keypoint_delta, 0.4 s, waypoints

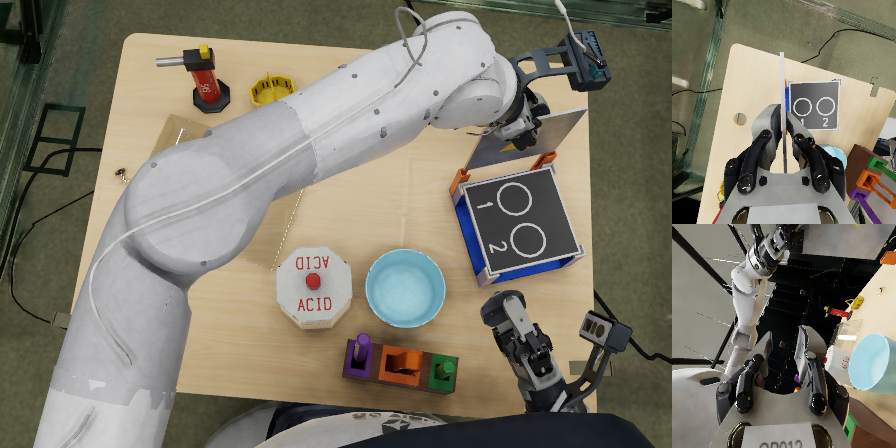R 211 836 152, -42 -40 81, -14 92 38, 32. L 258 809 380, 57 81 13, 23 0 -97, 4. Camera 1030, 0 96 29, 100 0 0

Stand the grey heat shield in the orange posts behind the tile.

R500500500500496498499504501 L501517502498500503500500494
